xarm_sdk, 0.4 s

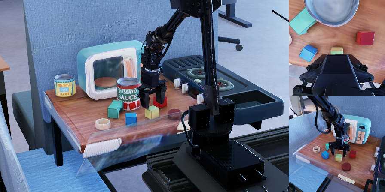R 291 17 50, 1 1 -100, 28 -96 -1, 48. Camera -889 554 638, 84 -36 -40, -40 -92 0
arm.set_servo_cartesian([291.3, 17.1, 50.3, -179.5, -0.5, 16.1])
arm.set_gripper_position(723)

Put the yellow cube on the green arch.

arm.set_servo_cartesian([292.3, 15.2, 35.8, -179.5, -0.6, 16.6])
arm.set_gripper_position(734)
